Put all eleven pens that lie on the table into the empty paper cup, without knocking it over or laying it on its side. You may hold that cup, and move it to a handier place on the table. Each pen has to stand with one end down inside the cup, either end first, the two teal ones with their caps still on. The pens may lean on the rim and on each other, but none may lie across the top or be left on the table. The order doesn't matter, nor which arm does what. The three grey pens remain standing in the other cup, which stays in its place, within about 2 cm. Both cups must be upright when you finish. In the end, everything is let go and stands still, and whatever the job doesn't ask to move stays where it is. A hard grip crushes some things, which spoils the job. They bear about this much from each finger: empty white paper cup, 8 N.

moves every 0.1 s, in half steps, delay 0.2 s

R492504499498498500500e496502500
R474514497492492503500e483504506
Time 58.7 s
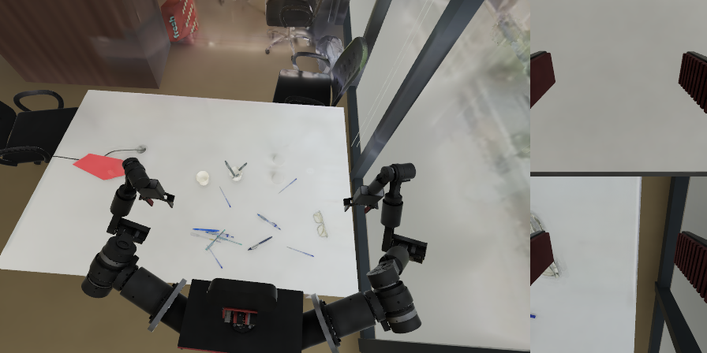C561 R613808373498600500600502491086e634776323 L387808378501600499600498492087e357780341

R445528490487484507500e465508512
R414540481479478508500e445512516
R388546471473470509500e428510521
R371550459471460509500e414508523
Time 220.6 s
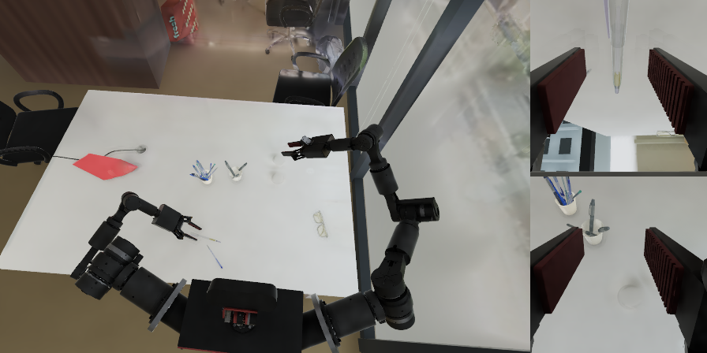C561 R529754423436567538552501586047e633740345 L426836352566573482527500596045e334783297

L496502502
L496502500
L496504500
L496504502
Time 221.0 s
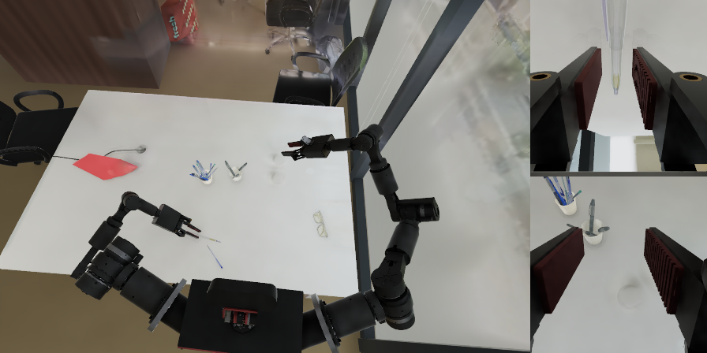C561 R529754423436567538552501586047e633740345 L426836352566573482527500596024e334783298

L496504502
L496504500500502502500
L496502500
L498502500
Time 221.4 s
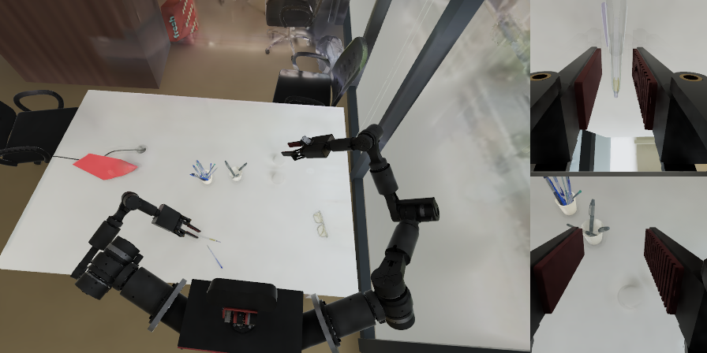C561 R529754423436567538552501586047e633740345 L425837352566573481527500596024e334783298

L500504500
L500506500
L500506500
L500506500
L498506500
L498506500
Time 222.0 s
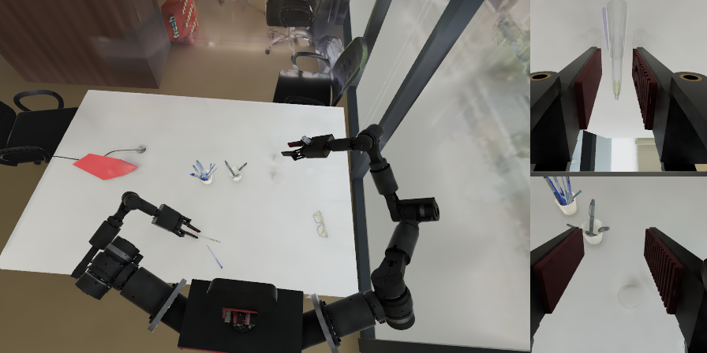C561 R529754423436567538552501586047e633740345 L425838352566573481527500596024e334783298

L500504500
L500504500
hold
L500504500
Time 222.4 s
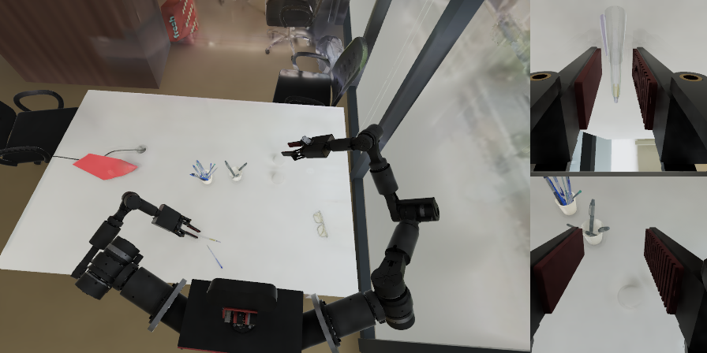C561 R529754423436567538552501586047e633740345 L425839353566573481527500596024e334783298

L500506500
L500506500
L500504500
L498504500
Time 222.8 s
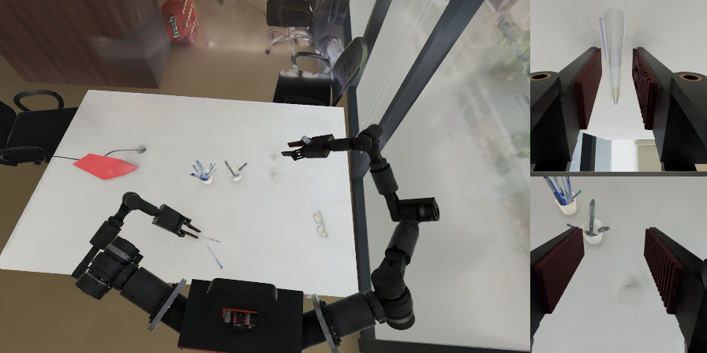C561 R529754423436567538552501586047e633740345 L425840353566573481527500596024e334783298

L500500500
L500500500
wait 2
L500502500500500500483
L500502500500500500483
L500500500500500500488
hold
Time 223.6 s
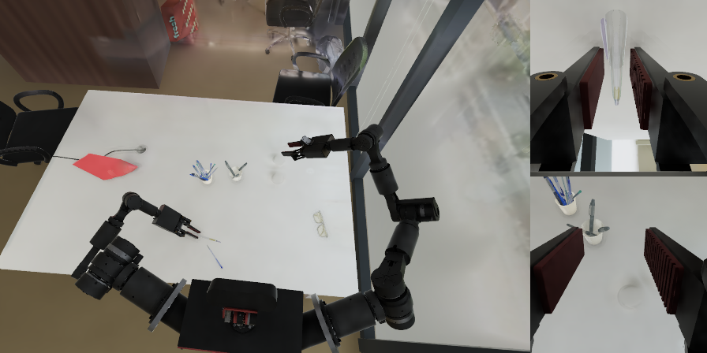C561 R529754423436567538552501586047e633740345 L425840353566573481528500596015e334783298

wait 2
L500474500
L500448500
L504426524510512503500
L505410550521522506500
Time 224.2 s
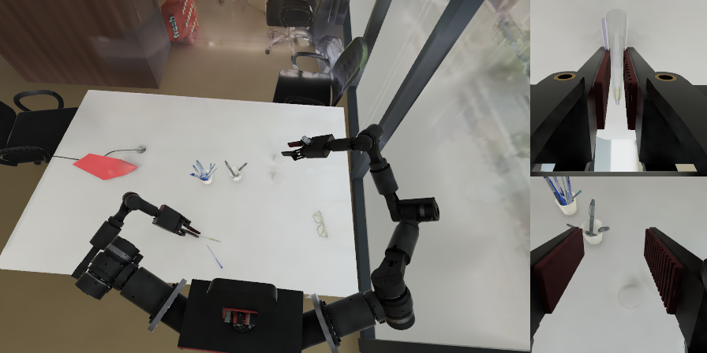C561 R529754423436567538552501586047e633740345 L425838352565573481527501596010e334783300

L506404560525526509500
L506404560525528509500
L507402564527528509500
L509402563527528511500
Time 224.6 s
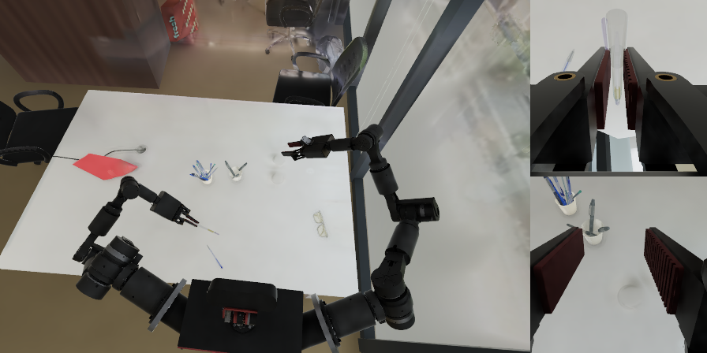C561 R529754423436567538552501586047e633740345 L426819362559579482541490590010e334777316

L508402561527528511500
L508400561529526511500
L504440538517514506500
L503480512506504501500
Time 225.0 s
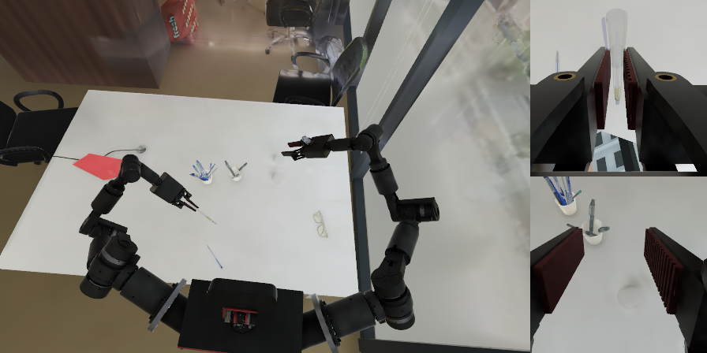C561 R529754423436567538552501586047e633740345 L427800374549586487560478577010e338767338

hold
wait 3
L501502508502502502500e505498506
L501506530513508509500e520494522
L504506560526516519500e541484544
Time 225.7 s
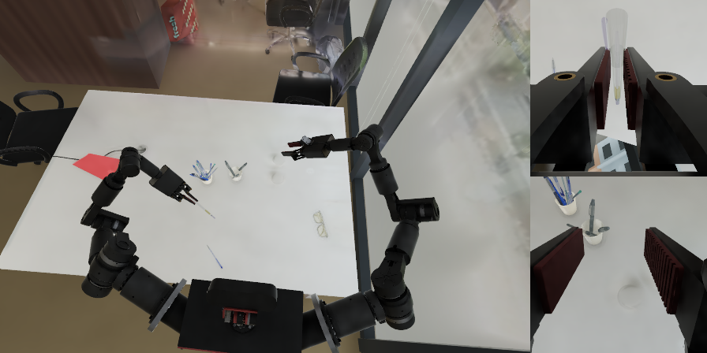C561 R529754423436567538552501586047e633740345 L427794377547588490564475573010e340762345

L505496590537524528500e561472564
L508476614548528535500e576458573
L509446630554526541500e584446576
L508414638557524544500e590432573
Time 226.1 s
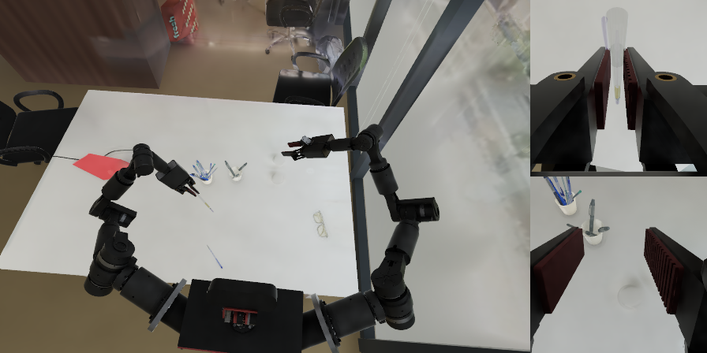C561 R529754423436567538552501586047e633740345 L427795392531595504578473557010e349758354

L508386634559520544500e587424563
L506368618556516540500e578422550
L506364596548510535500e568426539
L505384566537506526500e553440527
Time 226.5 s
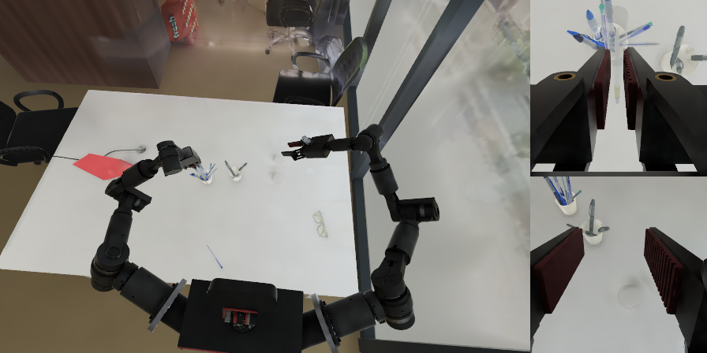C561 R529754423436567538552501586047e633740345 L428776420503592540593483532010e366745368

L506424536524504516500e531462513
L503468514511500505500e515484505
L502494502
hold
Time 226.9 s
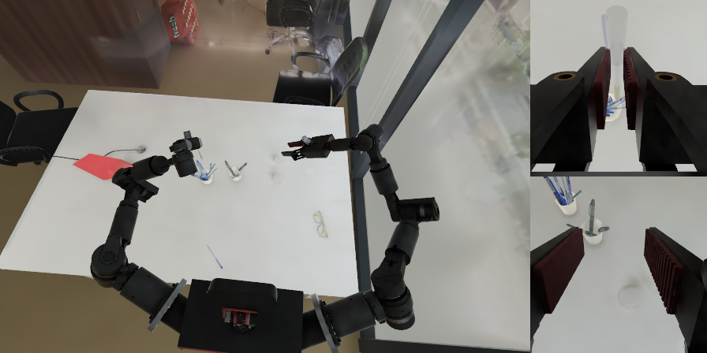C561 R529754423436567538552501586047e633740345 L429756432491579560596492525010e375734373

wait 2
L500510498
L500522496
L502528496
L502530496
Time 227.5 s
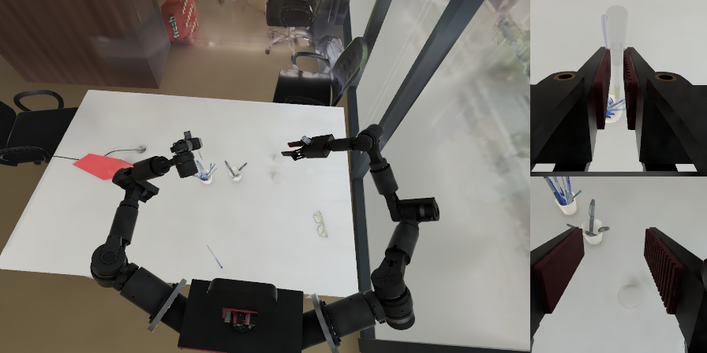C561 R529754423436567538552501586047e633740345 L428757432491579561596492525010e375735373

L501530494500500502500
L499528494
L500528498
L500528500
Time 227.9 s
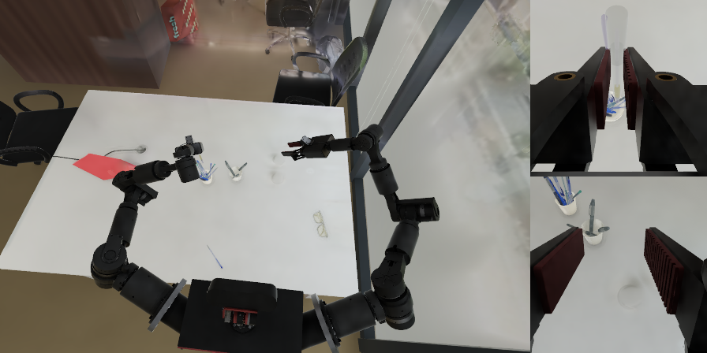C561 R529754423436567538552501586047e633740345 L428763431490579561596493525010e374738372

L500530500
L500530500
L500528498
L500526498
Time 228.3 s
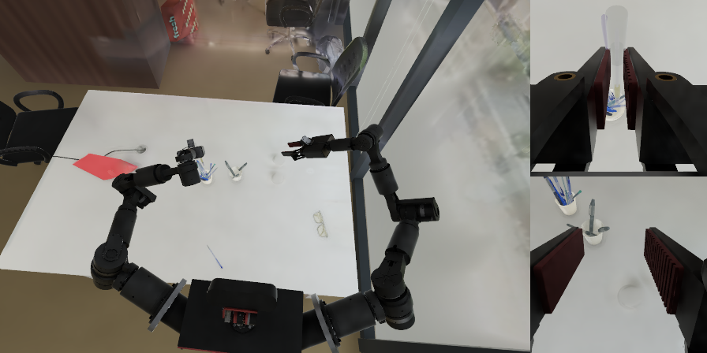C561 R529754423436567538552501586047e633740345 L429769431490579561596493525010e373742370

L500528500
L500530500
L498528500
L498526500
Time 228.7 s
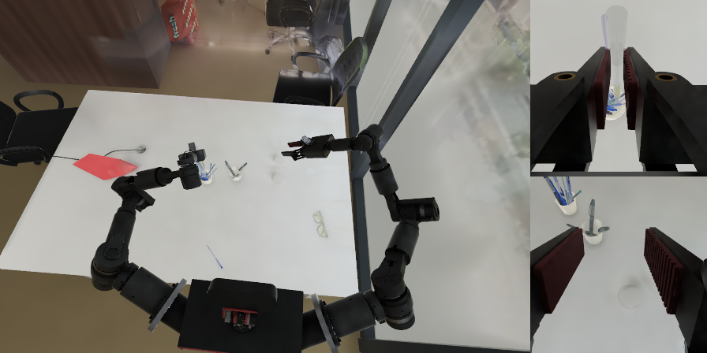C561 R529754423436567538552501586047e633740345 L429775431490579561596493525010e371745369

L500526500e499522492
L500528498e499524490
L500532498
L500530500
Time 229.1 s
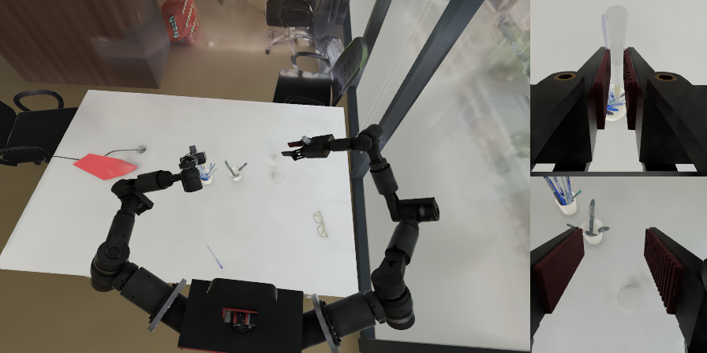C561 R529754423436567538552501586047e633740345 L428781431489579561596493526010e370748367

L500526498
L500526498
L500530500
L500530500
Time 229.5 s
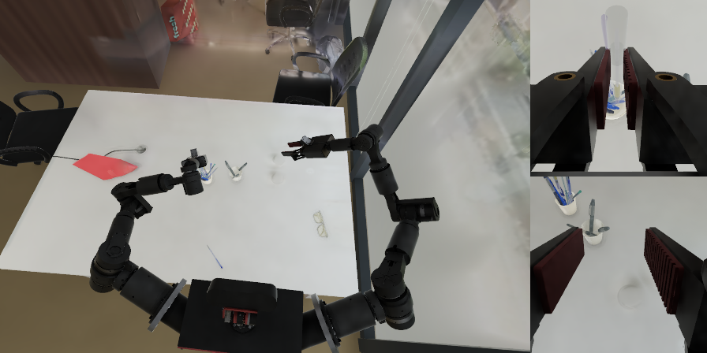C561 R529754423436567538552501586047e633740345 L429786431490579561596493525010e368751366

L498526498
L498524498
L500518500
L500516500
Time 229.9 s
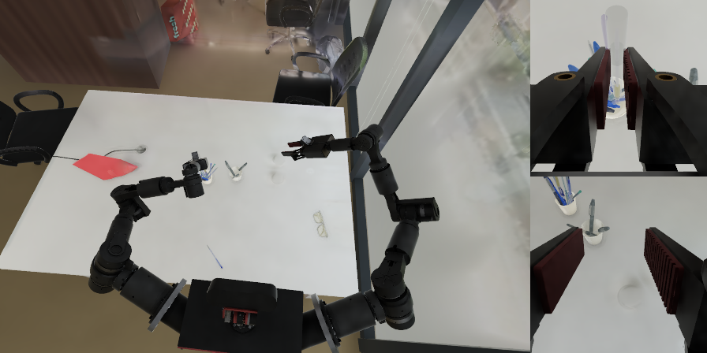C561 R529754423436567538552501586047e633740345 L428792431490579561596493525010e367754364

L500516500
L500516500e503518492
L500516500e503518492
L500516498
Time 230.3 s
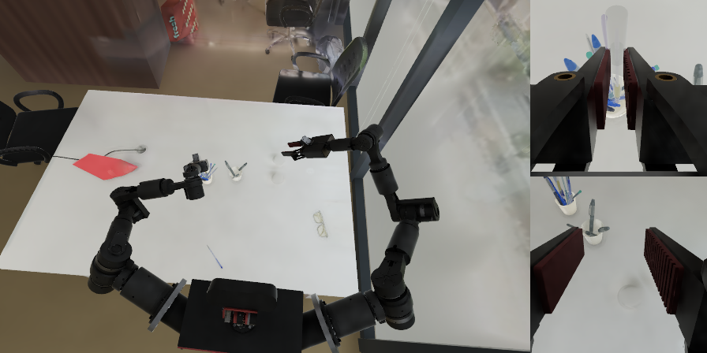C561 R529754423436567538552501586047e633740345 L429795430490579561597493525010e366755363

L500512498
L500508500
L500508500
L500510500
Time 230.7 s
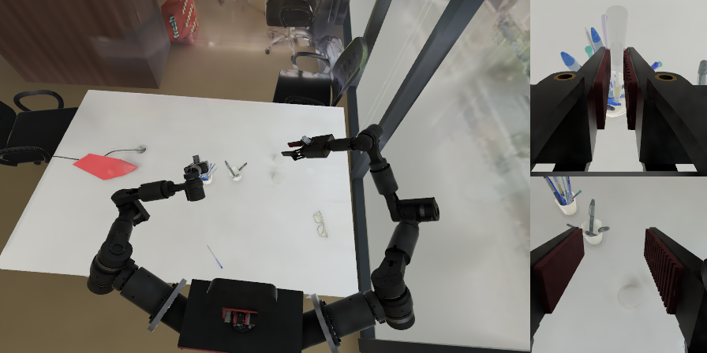C561 R529754423436567538552501586047e633740345 L429798430490579561597493525010e366758362

L500510500
L500508500
L500506500
L500506500
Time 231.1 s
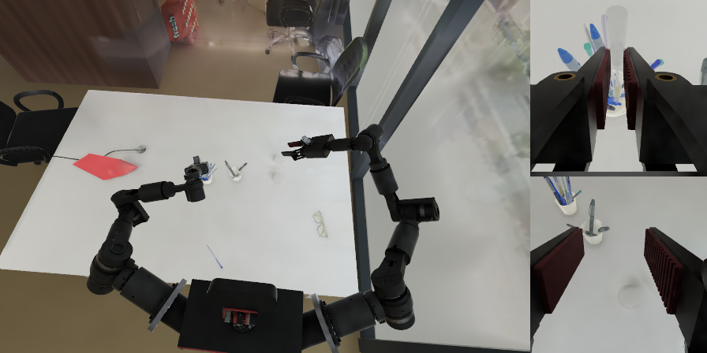C561 R529754423436567538552501586047e633740345 L429800430490579561597493525010e366758361

L500506500
L500506500
L500504500e506512495
L500504500e506512495
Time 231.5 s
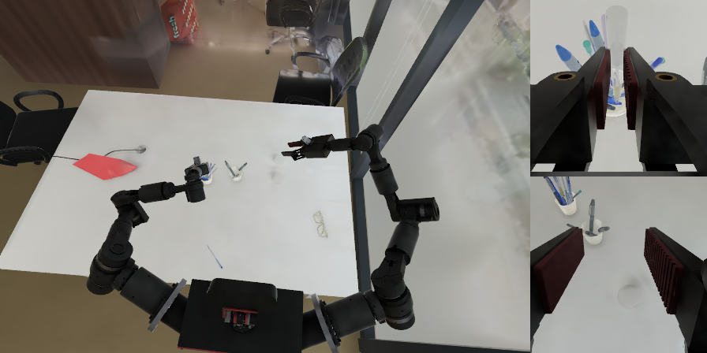C561 R529754423436567538552501586047e633740345 L429801430490579561597493525010e366759361

L502506498
L502506498
L500504500
L500504500
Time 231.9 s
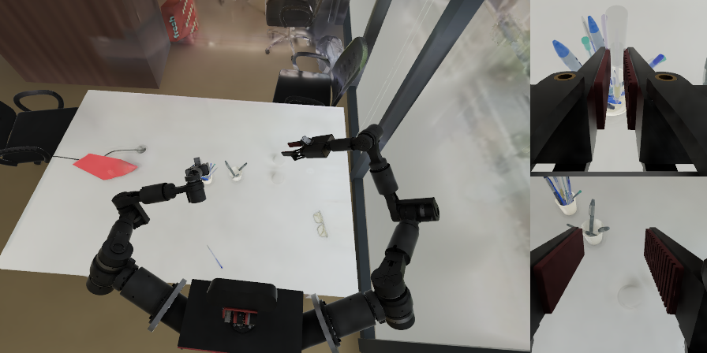C561 R529754423436567538552501586047e633740345 L429802430490579561597493525010e366760360

L500506500
L500506500
hold
hold
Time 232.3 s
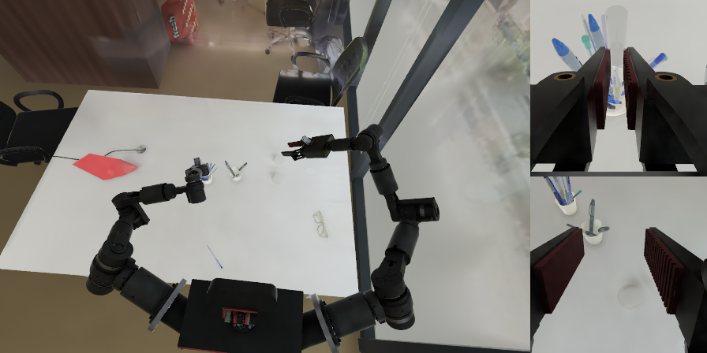C561 R529754423436567538552501586047e633740345 L429803430490579561597493525010e366761360

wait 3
L500512502
L500524502
L500528500
L500528500
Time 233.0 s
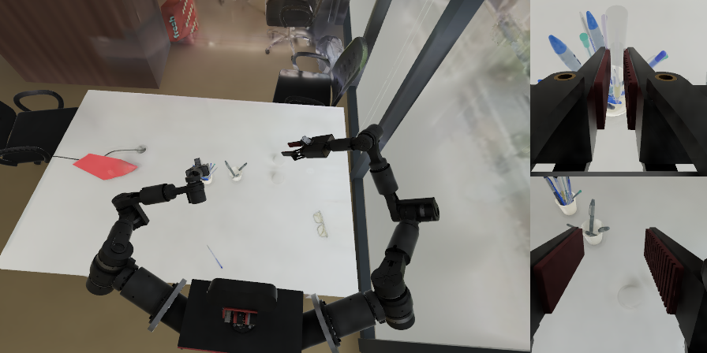C561 R529754423436567538552501586047e633740345 L429805431490579561597493525010e366761359

L504518496505500506500
L507506489509500509500
L513502487511502511500
L513500487511502511500
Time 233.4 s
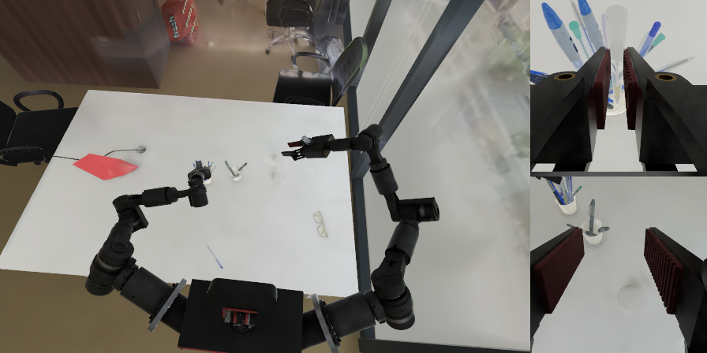C561 R529754423436567538552501586047e633740345 L429809430488577563597494525010e366763358

L513500487511500511500
L513502487509500511500
L513502489509502509500
L513500489511500509500
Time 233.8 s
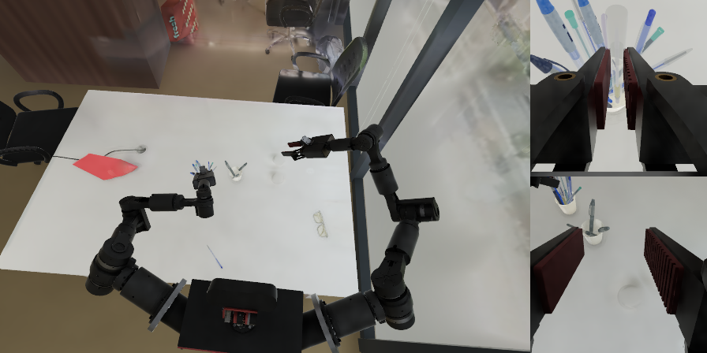C561 R529754423436567538552501586047e633740345 L431810427482570569597500525010e371765358

L513500487511500511500e529518493
L513502487511502511500
L507502491507500505511
L504502496502500502511
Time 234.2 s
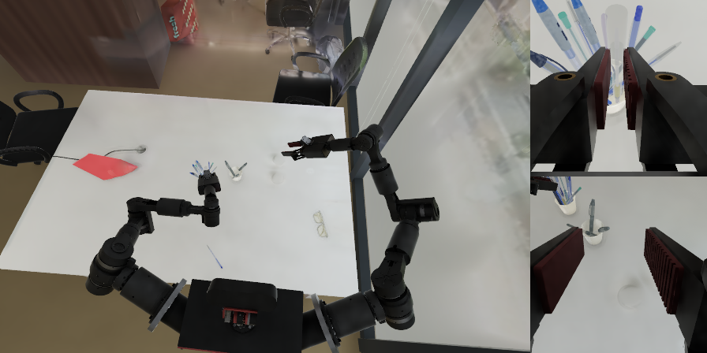C561 R529754423436567538552501586047e633740345 L434809425478563574597505525010e377768358

L500500500500500500509
hold
hold
hold
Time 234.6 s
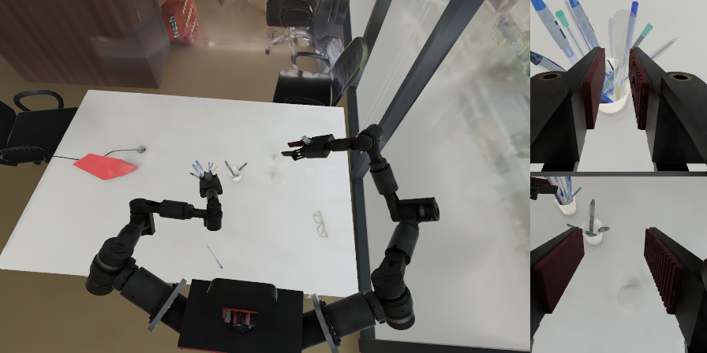C561 R529754423436567538552501586047e633740345 L435809424477561576597507525018e378769357

hold
L503482494
L505464489
L510446483
L512434477
